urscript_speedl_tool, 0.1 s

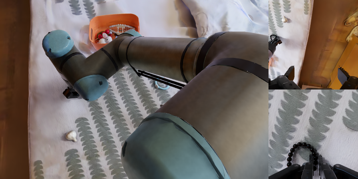R -190 739 327, 0 100 -1, -73 0 -68, 11. L -383 330 87, -19 88 44, -92 -2 -38, 88. Camera 760, 0 91 42, 100 0 0

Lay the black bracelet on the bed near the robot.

speedl(in_tool([0.000, -0.001, -0.064, 0.00, 0.00, 0.00]), a=5) # right
rq_move(255) # right
speedl(in_tool([0.000, 0.000, 0.000, 0.00, 0.00, 0.00]), a=5) # left
rq_move(0) # left
